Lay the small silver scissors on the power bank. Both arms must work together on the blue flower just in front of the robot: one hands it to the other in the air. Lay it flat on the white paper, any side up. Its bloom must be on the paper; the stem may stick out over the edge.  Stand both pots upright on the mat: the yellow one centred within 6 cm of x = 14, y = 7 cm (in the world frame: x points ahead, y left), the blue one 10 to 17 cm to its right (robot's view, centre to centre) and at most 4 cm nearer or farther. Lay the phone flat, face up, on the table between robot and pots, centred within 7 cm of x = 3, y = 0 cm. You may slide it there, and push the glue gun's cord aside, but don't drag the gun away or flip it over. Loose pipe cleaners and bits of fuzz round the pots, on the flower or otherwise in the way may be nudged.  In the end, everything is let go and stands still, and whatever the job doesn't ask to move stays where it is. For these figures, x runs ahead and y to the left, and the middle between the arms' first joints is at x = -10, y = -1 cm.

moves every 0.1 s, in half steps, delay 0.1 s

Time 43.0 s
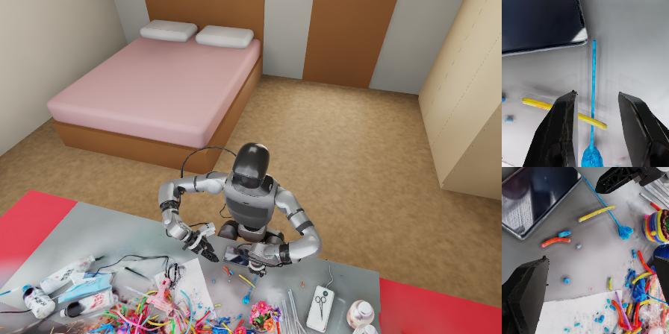C545 R466747374568571482534447423078e418712426 L505774369500600501593500462030e548709364

L501512498
L500512498
L500512498
L500512498
L500512498
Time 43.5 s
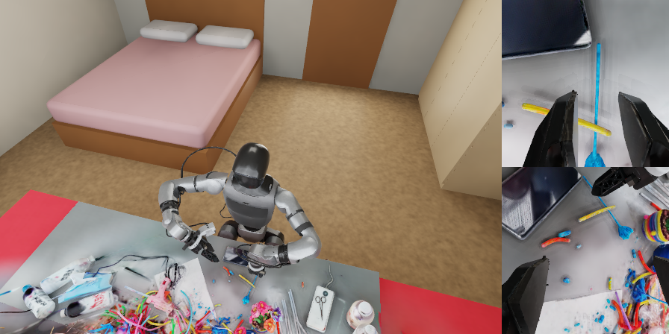C545 R466747374568571482534447423078e418712426 L505776369501600501593500462030e548711364

L500512500
L501512498
L503512497
L501512498
L502512500
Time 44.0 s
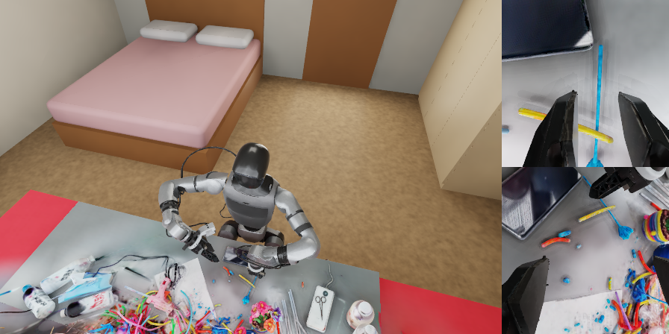C545 R466747374568571482534447423078e418712426 L505778369501600501593500463030e547712364

L502510500
L501510498
L501512498
L501510498
L504510499
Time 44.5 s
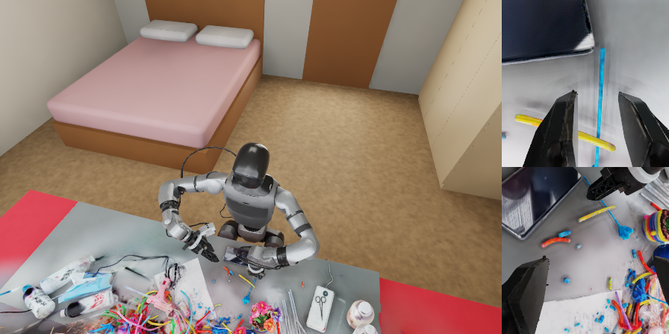C545 R466747374568571482534447423078e418712426 L505780369501600501593500463030e547713364

L502512500
L500500500
hold
L500498502
hold
